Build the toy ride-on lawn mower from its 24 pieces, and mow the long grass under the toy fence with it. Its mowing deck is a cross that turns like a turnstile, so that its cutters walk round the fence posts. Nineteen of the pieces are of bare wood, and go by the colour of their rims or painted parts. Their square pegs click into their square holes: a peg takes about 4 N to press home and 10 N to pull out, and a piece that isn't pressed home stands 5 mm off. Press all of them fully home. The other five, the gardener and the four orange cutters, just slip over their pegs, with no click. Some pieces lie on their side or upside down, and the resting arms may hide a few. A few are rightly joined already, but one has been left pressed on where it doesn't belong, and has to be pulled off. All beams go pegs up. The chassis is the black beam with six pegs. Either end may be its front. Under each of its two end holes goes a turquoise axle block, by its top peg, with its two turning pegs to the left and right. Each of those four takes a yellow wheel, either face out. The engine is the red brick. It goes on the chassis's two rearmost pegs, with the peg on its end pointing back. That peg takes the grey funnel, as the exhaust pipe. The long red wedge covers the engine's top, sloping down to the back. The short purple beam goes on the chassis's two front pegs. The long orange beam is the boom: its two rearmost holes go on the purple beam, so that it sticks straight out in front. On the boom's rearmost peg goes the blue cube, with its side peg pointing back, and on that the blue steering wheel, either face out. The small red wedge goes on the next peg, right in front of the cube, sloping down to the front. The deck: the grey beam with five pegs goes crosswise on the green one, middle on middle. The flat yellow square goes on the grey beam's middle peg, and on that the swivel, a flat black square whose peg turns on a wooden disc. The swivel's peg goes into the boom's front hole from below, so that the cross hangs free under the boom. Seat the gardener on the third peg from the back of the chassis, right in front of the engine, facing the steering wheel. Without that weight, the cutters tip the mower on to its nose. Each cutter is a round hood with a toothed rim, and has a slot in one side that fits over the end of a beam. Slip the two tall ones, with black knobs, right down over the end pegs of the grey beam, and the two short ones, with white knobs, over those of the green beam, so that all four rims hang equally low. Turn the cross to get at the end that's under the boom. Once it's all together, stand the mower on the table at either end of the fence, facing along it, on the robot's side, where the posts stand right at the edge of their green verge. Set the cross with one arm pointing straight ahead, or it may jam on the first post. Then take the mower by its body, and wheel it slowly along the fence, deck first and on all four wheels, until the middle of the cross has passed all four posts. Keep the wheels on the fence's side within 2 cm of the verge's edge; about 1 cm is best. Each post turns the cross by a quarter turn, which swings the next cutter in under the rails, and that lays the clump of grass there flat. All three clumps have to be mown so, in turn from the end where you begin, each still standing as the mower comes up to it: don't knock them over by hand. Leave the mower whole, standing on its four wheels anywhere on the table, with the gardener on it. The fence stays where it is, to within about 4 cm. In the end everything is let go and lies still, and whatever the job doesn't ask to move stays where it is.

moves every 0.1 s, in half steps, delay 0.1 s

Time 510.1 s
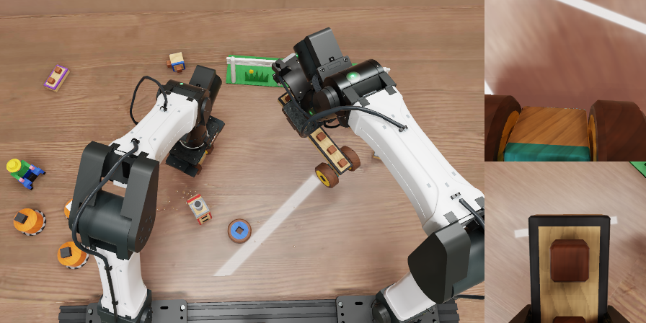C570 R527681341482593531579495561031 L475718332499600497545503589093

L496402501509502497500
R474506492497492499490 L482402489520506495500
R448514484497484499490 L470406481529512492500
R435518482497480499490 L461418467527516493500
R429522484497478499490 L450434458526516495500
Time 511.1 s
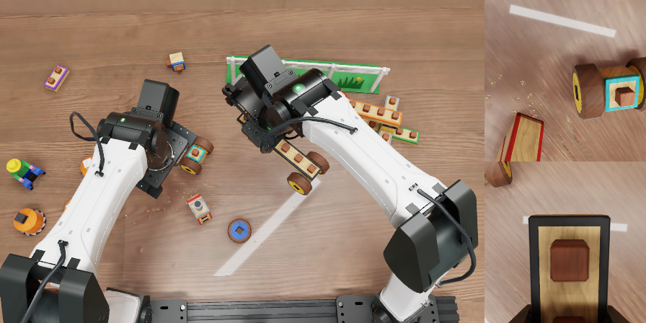C570 R504687333478595522561496579031 L461693317504598522555480581093

R444514490499484503490 L466466463520516504500
R447520486498484501490 L473474471516514505500
R440526485498482501490 L475482470513512506500
R428532480498480501490 L472478467515510506500
R444526485498484501490 L478478474512508504500
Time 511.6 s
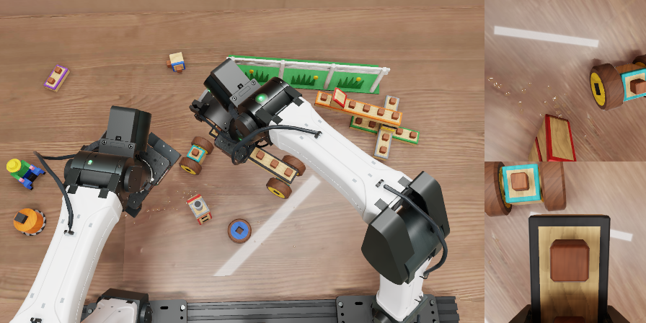C570 R491692329476596517550497587031 L456688311504594533560471575093

R465530495499490503490 L487488481508508504500
R479532505499494503490 L494498487501506504500
R484540503 L494502489
R490544497 L494500489
R496544493 L495500491
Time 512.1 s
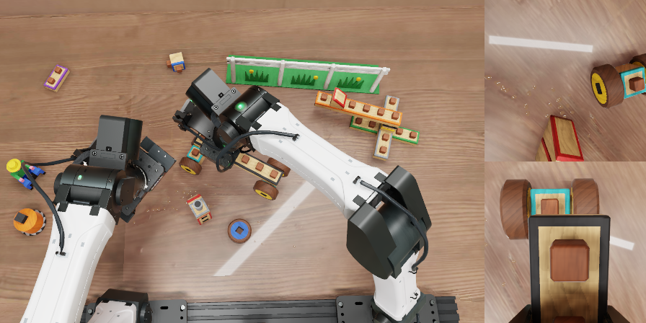C570 R486695329474595517546497589031 L455686309504593535562470573093

R503546490495498498490 L495500491
R506548492494498496490 L496498493
R506546492494498496490 L496496495
R504544492495498498490 L497498497
R506546492495500498490
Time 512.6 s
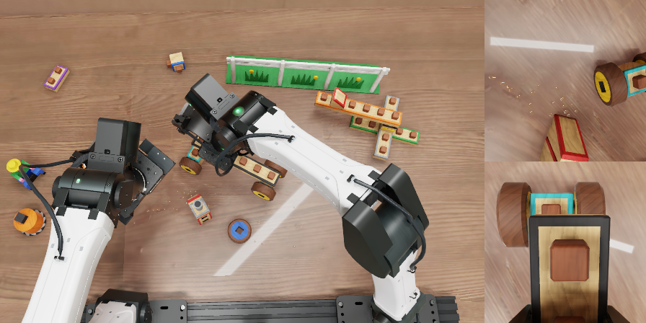C570 R485699329473595517545496589031 L454686308504593536563470572093

R508542491492500496490
R507534489492500496490
R506530492494500496490
R506526492495500498490
R506526492495500498490
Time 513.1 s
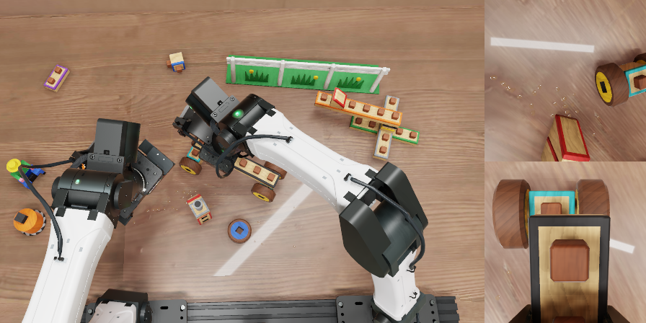C570 R485701329473595517545497589031 L454686308504593535563470572093

R506528492495500498490
R504522494
R503514497
R501506497
hold
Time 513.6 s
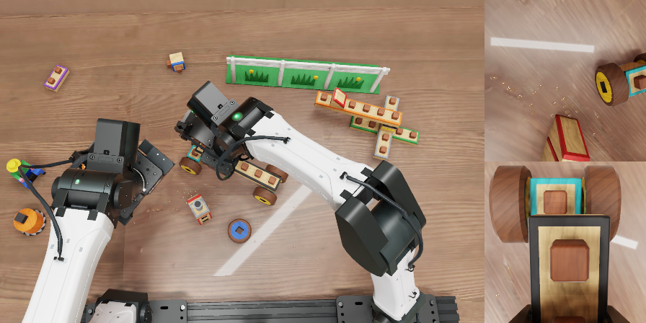C570 R486704327474596515545498590031 L454686308504593535563470572093

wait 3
R485496505
R473496507499500498490
R463494510
R464486512
R469478515
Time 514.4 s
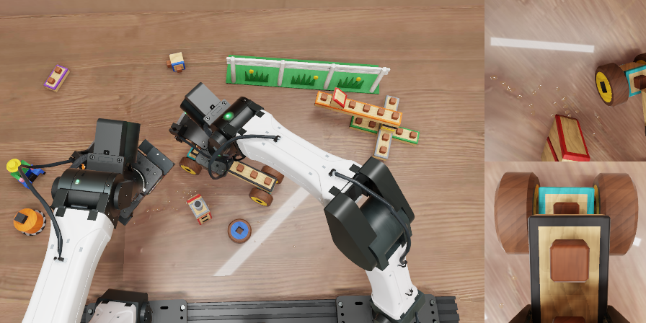C570 R482707327476596512543499590031 L454686308504593535563470572093

R477478514
R485486511502504499490
R492496507
R494502506501504497490
R494502508
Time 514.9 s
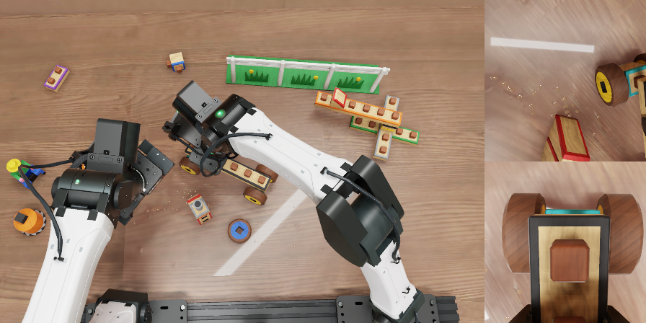C570 R481707328476597512544500590031 L454686308504593535563470572093

R494498508
R494494508
R494490508
R494490508
R494490508
R494490508
R494490508
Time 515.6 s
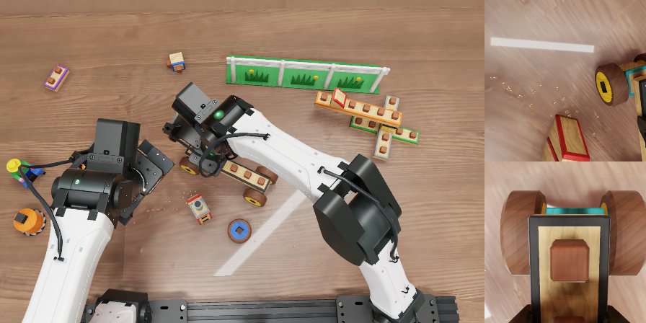C570 R481708327477597511544500590031 L454686308504593535563470572093

R494490508
R496492508
R499496504
hold
hold
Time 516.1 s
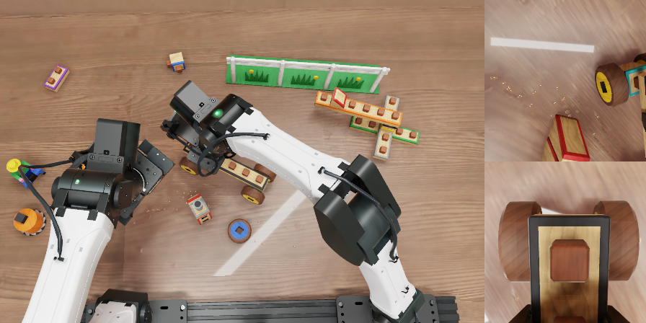C570 R480707329477596513545499589031 L454686308504593535563470572093

hold
R505502502497500499490
R508504504
R508506504
R508504504
R507504502
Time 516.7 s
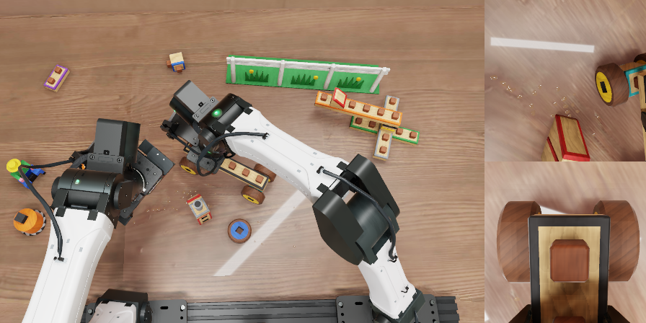C570 R480707329477597513545499589031 L454686308504593535563470572093

R507504502
R507504502
R507502502
R506502500
R507504502
R507504502
R506502500
R504502499
R503502497
R503504497
R503504497
R503504497
hold
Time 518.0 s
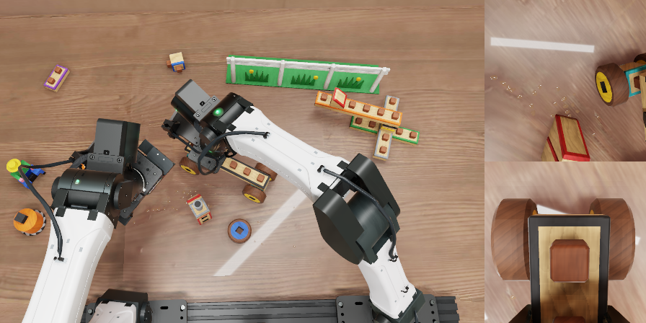C570 R480707329478597513545499589031 L454686308504593535563470572093

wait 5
R495498498
R492498494500498500490
R492498494
R492498496
R492498496
R492498496
R492498496
R492498496
R495498498
R494498500
R494498500
R494498500
R494496500
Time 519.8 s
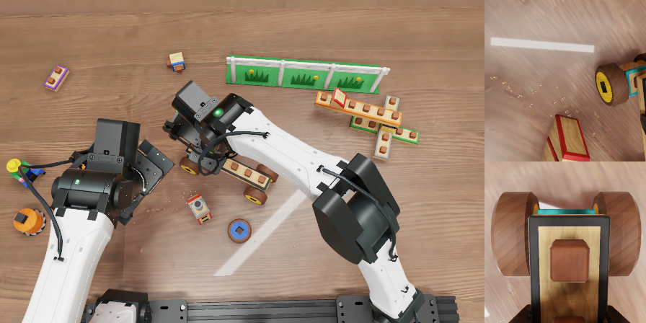C570 R481708329478597512544499590031 L454686308504593535563470572093

R494496500
R494496500
R496498501
hold
hold
hold
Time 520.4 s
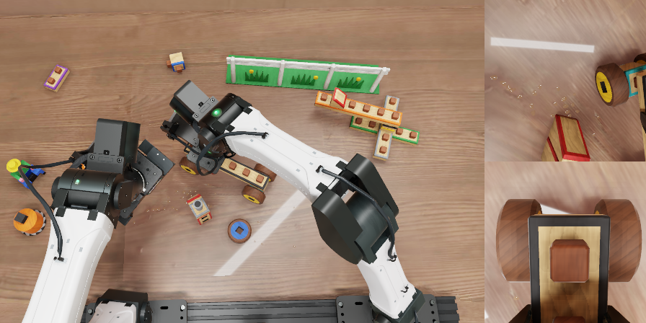C570 R480707329478597512544499590031 L454686308504593535563470572093

R502506499497500499490
R502510499
R502514499497500497490
R502514499
R502514499
R502514499497500499490
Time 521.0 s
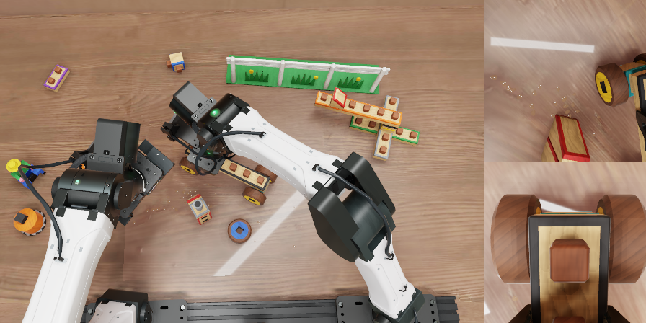C570 R480709328479597510544500590031 L454686308504593535563470572093

R504518499
R503522497497500497490
R504514499
R504514499
R504514499
R504512499
R504512499
R504514499
R504512499
R504512499
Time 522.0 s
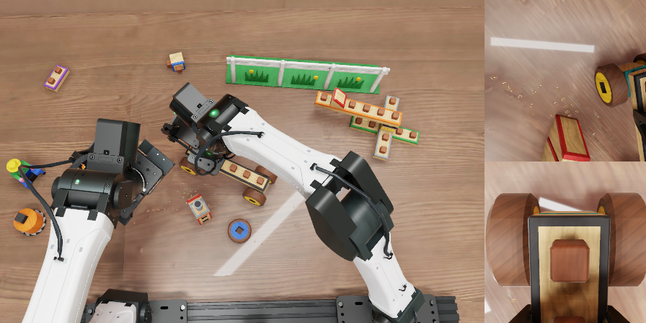C570 R480711328479597510544500590031 L454686308504593535563470572093

R503512497
R505512496
R506510498
R505510496
R505510496
R505508496
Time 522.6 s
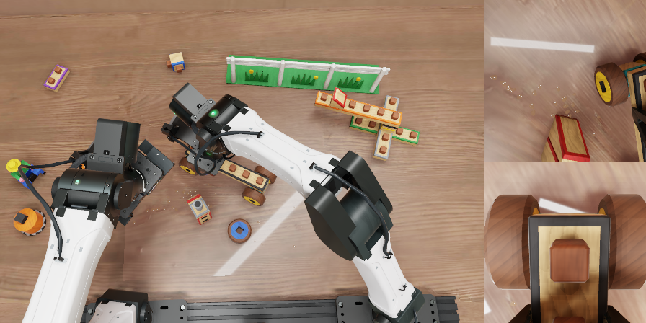C570 R480711328479597510544500590031 L454686308504593535563470572093

R505506496
R505506496
R505506496
R504504499
hold
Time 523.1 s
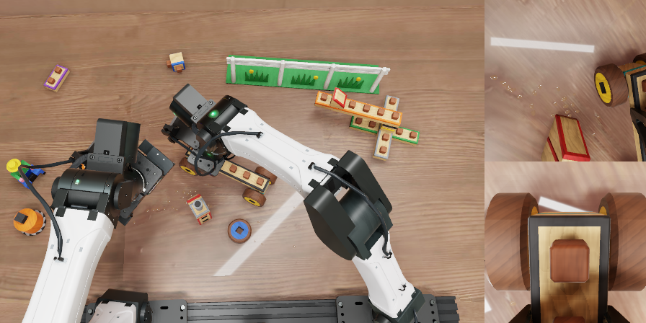C570 R480712328480598509544500590031 L454686308504593535563470572093

hold
R508512497
R509520495499502496490
R518530490496502493490
R525538485492502488490
R534554482488504483490
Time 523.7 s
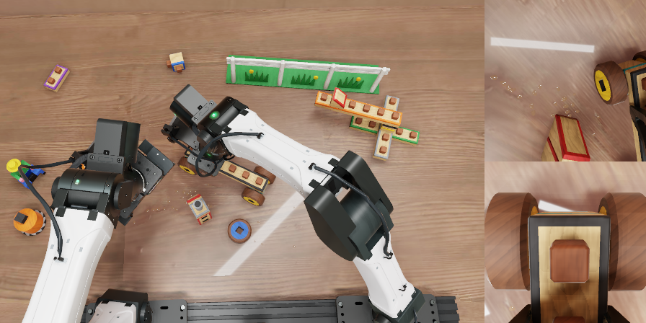C570 R480712329479597510544500590031 L454686308504593535563470572093

R540568480487504479490
R540568480485504480490
R538566481487504481490
R536564481487504481490
R527546487491504486490
R517530494495504491490
R512518498496504495490
R508508499497504499490
R508510499
R509512497
R510512499
R511512496
R511512496
R509512497
R511512496
R509512497
R505506496499502496490 L478484499502506506500
R498502494 L457468498502514512500
R496488501500502500490 L436466498503514516500
R491472505503502503490 L426462506508516518500
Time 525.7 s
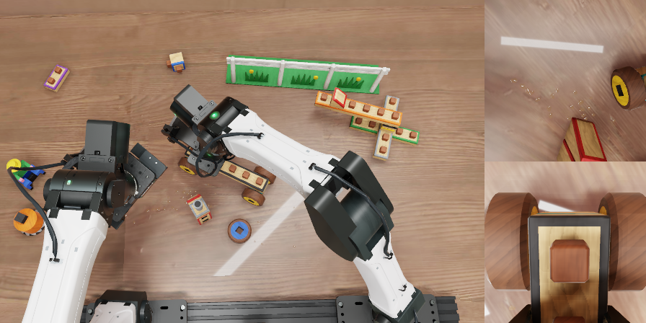C570 R480712328479597510544500590031 L447685306500595532564475573093

R489464506 L432470504508514516500
R491452510504500505490 L430474500504514518500
R487442513506500506490 L425476498504512518500
R484436516508500510490 L430478499504512518500
R465442514508488510490 L428482495502514518500
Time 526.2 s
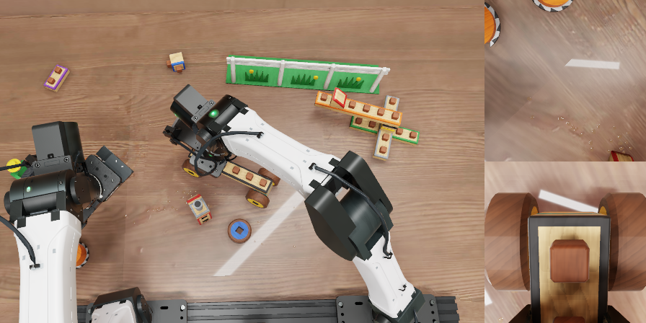C570 R482711327483598507544501590031 L431684303491594531566482573093

R448448509508476510490 L425484492500514519500
R442456505508470510490 L430486494500514519500
R432454500508462512490 L442500497499520517500
R426446500509458514490 L447516499498526518500
R417448499508452516490 L468518500496522512500
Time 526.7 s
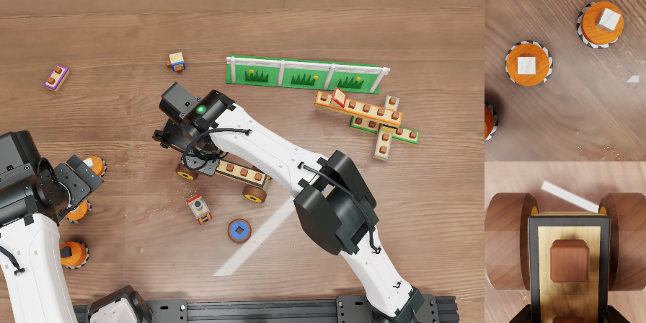C570 R476711326485599503529502596031 L417684300482593532570489570093

R416448497508452518490 L489520498494518506500
R432448500508462518490 L499510503497512503500
R441450499508466518490 L499508504498508501500
R445452500508470516490 L499506504
R445454500508472518490 L499506504
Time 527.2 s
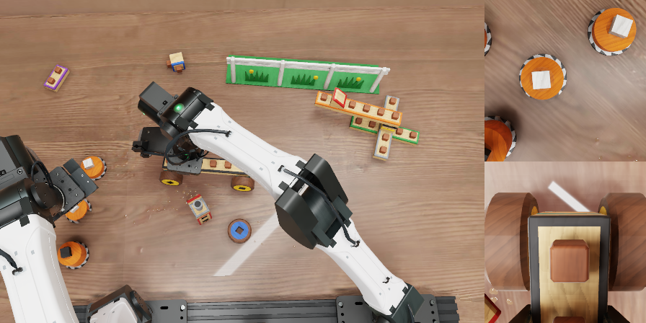C570 R467711325483598498506503600031 L416686300482593531575493566093

R449454498508476516490 L499506503
R461460498507482515490 L501504502
R467466503508488516490
R473472501507492515490
R478478499506492513490
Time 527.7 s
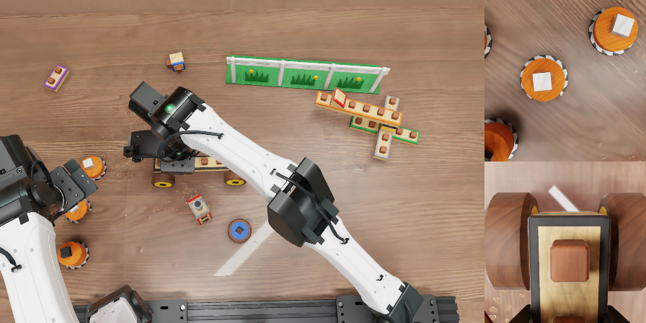C570 R462712324479598497496502600031 L415686300482593531576493565093

R489480499504494507490
R496478499503496503490
R496476501
R494476502504498505490
R494476502504498505490
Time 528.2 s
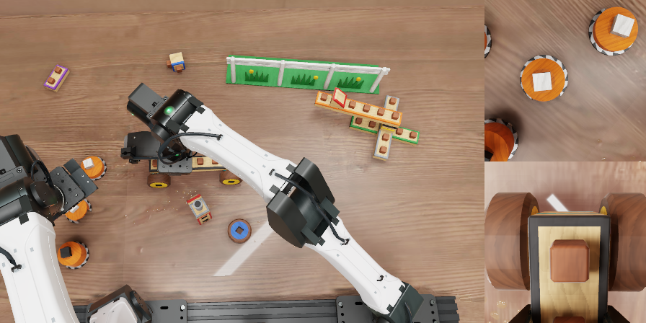C570 R461712324477597497494501600031 L415686300482593531576493565093

R494476502
R494476502
R494476502
R494478502
R494478502
R494478502
R494478502
R494480502
R493480504504500505490
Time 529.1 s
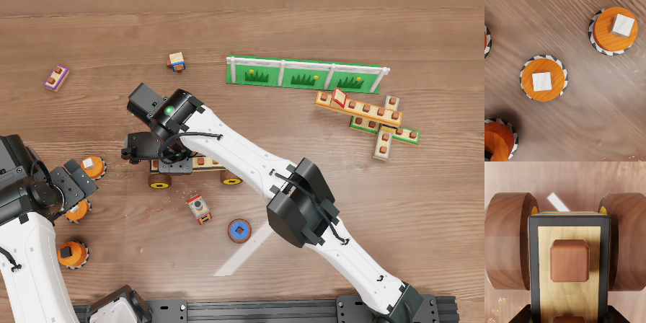C570 R461712324478597497493502600031 L416686300482593531576493565093

R494480502
R494480502
R494482502
R494484502
R496488501
R500494500
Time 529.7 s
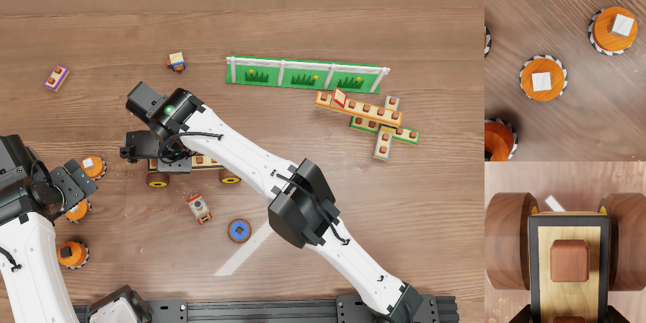C570 R460709324476597498493500600031 L416686300482593531576493565093

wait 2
R502506499
R502506499
R502506499
R502506499
R505518496499502496490
R507528496496502495490
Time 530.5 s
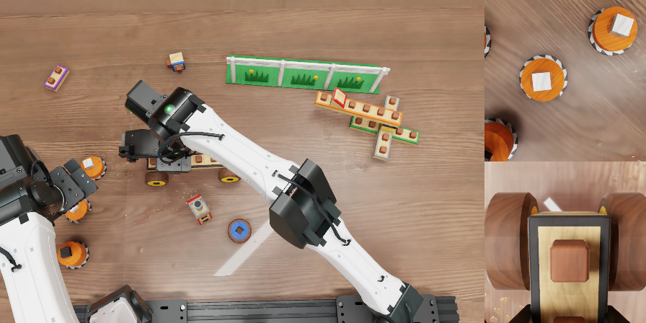C570 R460709324475597498493500600031 L416686300482593531576493565093

R510532499496502495490
R510528503
R506524506499504498490
R503516508
R504510507500504500528
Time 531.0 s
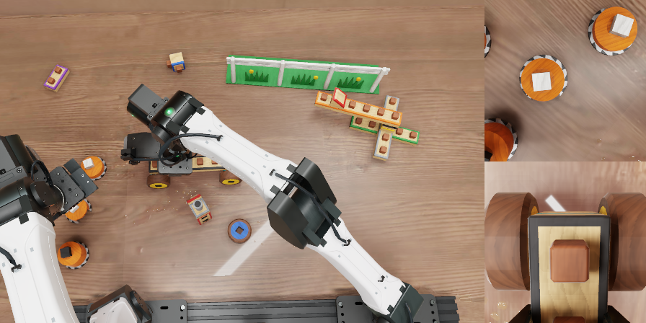C570 R460712324476597498493501600031 L416686300482593531576493565093

R504510507499504498528
R506510506499504498522
R508514504
R508514504
R508514504
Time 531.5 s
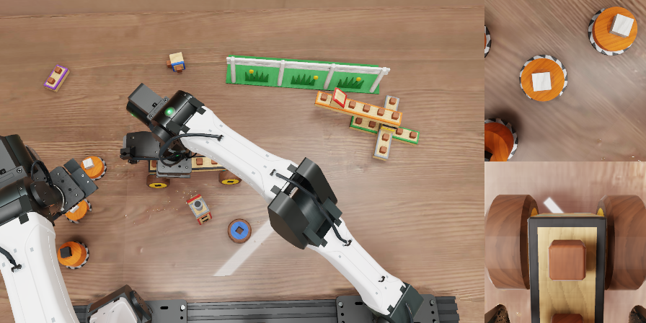C570 R460711324475597499494500600058 L416686300482593531576493565093

R508516504
R508516504
R506494506502500499500
R503470509503500503500
R513462506
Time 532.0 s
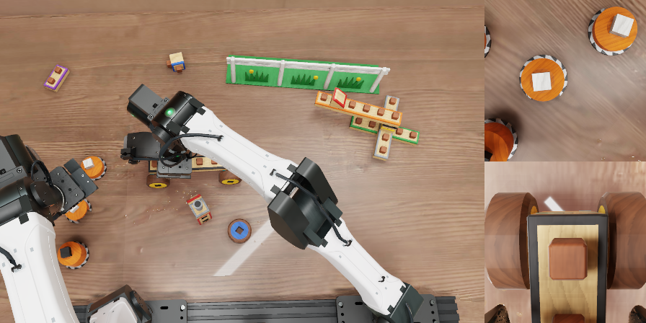C570 R460712324476597498494500600058 L416686300482593531576493565093

R520454504503500501500
R523432505503500503500
R521422506506500504500
R536426517506506504500 L515488507496500493465
R551428527506514504500 L532476514491502486465
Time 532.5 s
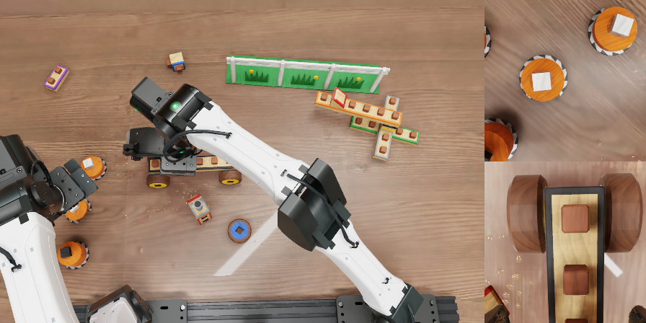C570 R464702324475597499496500600058 L416686300483594529576493565074

R567438530504518501500 L539466521492500484484
R579464528503522497500 L555468532492504484500
R582484523503524497500 L570478533489508480500
R582492523504524499500 L581488534487510479500
R561492517504518499500 L557490525492504484500
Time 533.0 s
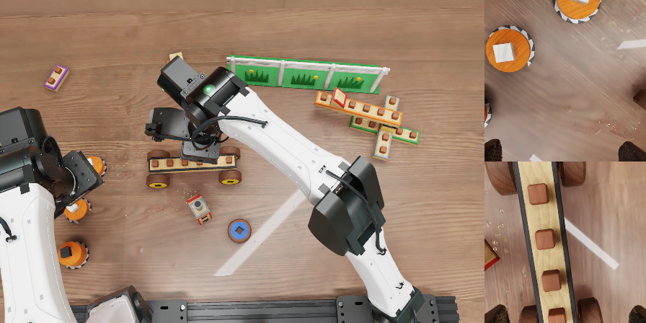C570 R479693329475597506510496599058 L428683305497598520579491561059

R559488518504518501500 L560490522491504486500
R565490516504520501500 L570490519487506487500
R580490517504524501500 L584492522482510485500
R561490517504520501500 L558494516488506489500
R560488515504520501500 L562494515488504489500
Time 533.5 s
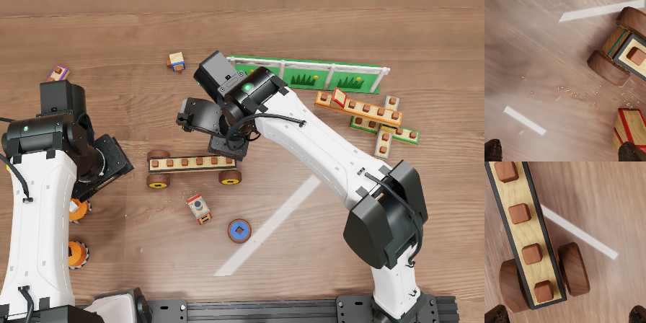C570 R492690332474596513523493597058 L442683309507599510582489555059

R563492512504522501500 L571492510484506491500
R581492515504526501500 L587492515480510490500
R560492514504520501500 L563494510485504493500
R559490512504522501500 L563498506484502495500
R564494508504522501500 L570498501480502496500
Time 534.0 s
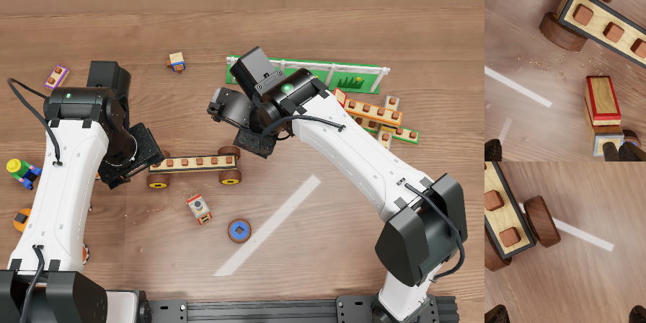C570 R504688333475595520536490593058 L455682311512599498585491551059

R575494508504526501500 L579500503478504497500
R561492511504522501500 L562500502482502498500
R549494509504518501500 L546510499485496499500
R542500507504516499500 L534516499485492499500
R542502505502514499500 L530522496483492499500
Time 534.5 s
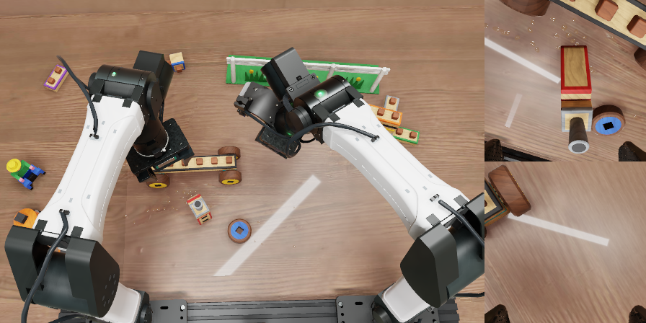C570 R516686334476594526548488587058 L467685312513598485587496549059

R536500507502512499500 L527520497485492501500
R525500506502510499500 L520510497490494501500
R515502506499506498500 L514508497496496499500
R508504506 L508510497
R508506506 L507514496
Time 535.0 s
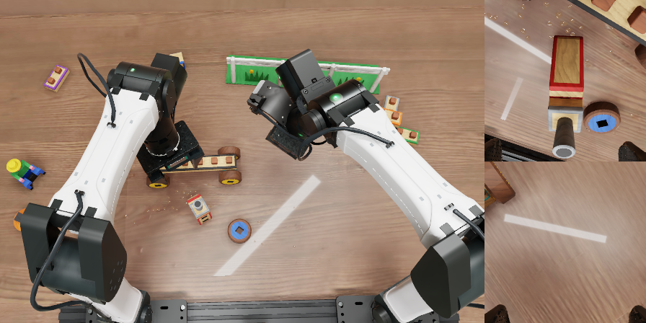C570 R519685334477593528552487584058 L470688312513597480585499552059

R508506506 L507518489494498502500
R508506506 L505524484492498503500
R506506504 L505520484492498503500
R503506503 L503516484492500501500
R501506502 L501512485494500500500
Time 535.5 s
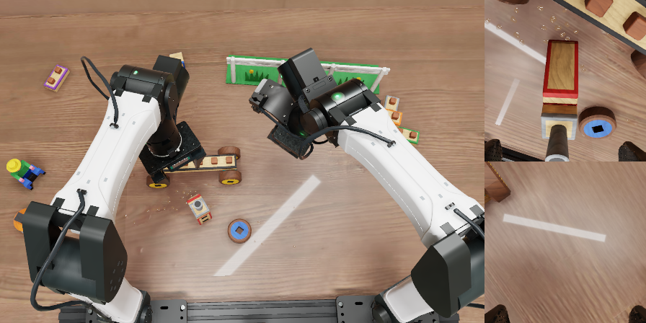C570 R520685335478593529553487584058 L471690312514597480585499553059

R501504502 L502512487494500502500
R499504503 L502510487494500502500
R499504503 L500508487494500502500
R497502503 L501506489
L500504494
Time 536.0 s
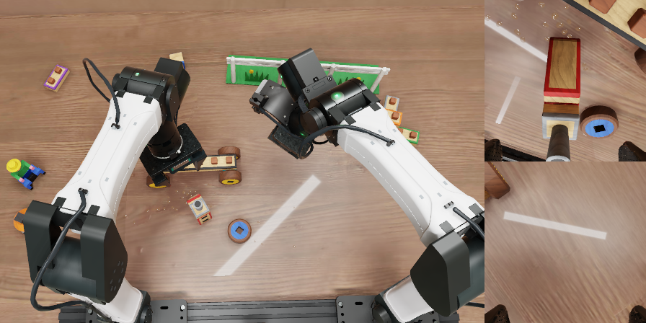C570 R521686334478594528553487584058 L471691311514597479584500554059

R497498503 L501502497
R497496503
R499496503
hold
hold
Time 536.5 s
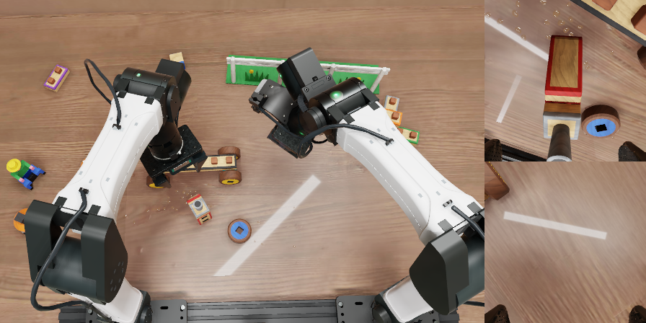C570 R520686335478594528553487584058 L471691311513597478584500554059

hold
L504524492500502500500
L509548482
L512564468496504501500
L513564464496504501500
L509550470
L506542475498502501500
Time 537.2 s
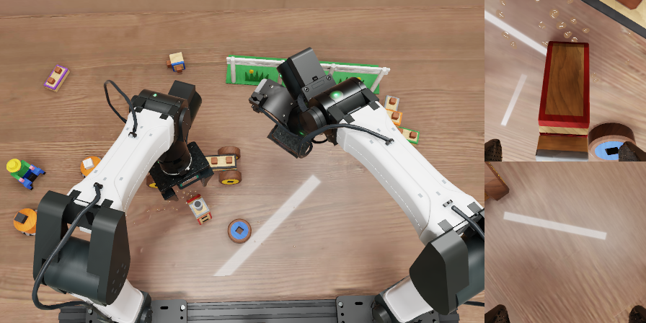C570 R520686335478594528553487584058 L473705306512596476586502551059

L505534484498502501500
L504526488
L503524490
L501524491
L501522491
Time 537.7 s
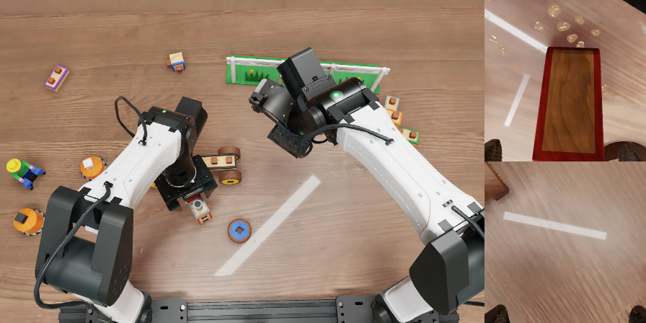C570 R520686335478594528553487584058 L474712303511596475587503550059

L501520491
L502516493
L501508496
hold
L500498506502498499500
